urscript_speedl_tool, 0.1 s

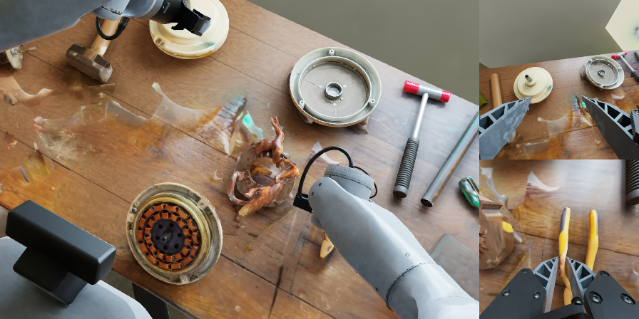R 174 1056 377, 8 97 23, 94 0 -35, 12. L -94 832 685, 36 82 44, 78 -1 -63, 83. Camera 1087, 0 90 43, 100 0 0

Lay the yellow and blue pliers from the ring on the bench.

speedl(in_tool([-0.001, -0.004, 0.008, 0.00, 0.00, 0.00]), a=5) # right
rq_move(255) # right
speedl(in_tool([0.000, 0.000, 0.000, 0.00, 0.00, 0.00]), a=5) # left
rq_move(0) # left
